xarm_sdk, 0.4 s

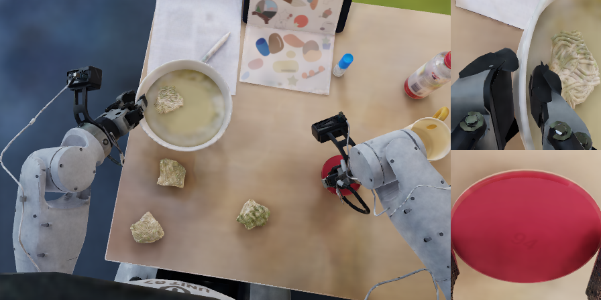R 347 -289 39, 0 1 -100, 50 -87 -1, 87. L 436 174 111, 73 -30 -61, 9 -85 52, 7. Camera 213 -41 920, 17 2 -98, 14 -99 0
right.set_servo_cartesian([347.1, -289.3, 39.0, -179.4, -0.5, 30.1])
right.set_gripper_position(617)
left.set_servo_cartesian([435.5, 174.2, 111.3, 139.5, -36.7, 32.9])
left.set_gripper_position(49)

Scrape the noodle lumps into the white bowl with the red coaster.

right.set_servo_cartesian([340.5, -244.9, 69.0, -175.3, -10.7, 40.0])
right.set_gripper_position(543)
left.set_servo_cartesian([386.7, 243.0, 148.0, 137.7, -37.3, 33.9])
left.set_gripper_position(0)
